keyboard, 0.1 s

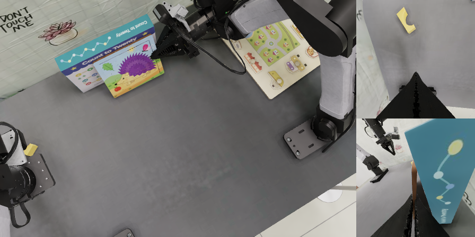R -54 720 295, -83 20 -52, -44 32 84, 5. L -285 663 3, -10 99 5, 88 7 47, 0. Camera 801, 0 98 19, 100 0 0

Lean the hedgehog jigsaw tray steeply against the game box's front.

R> x5
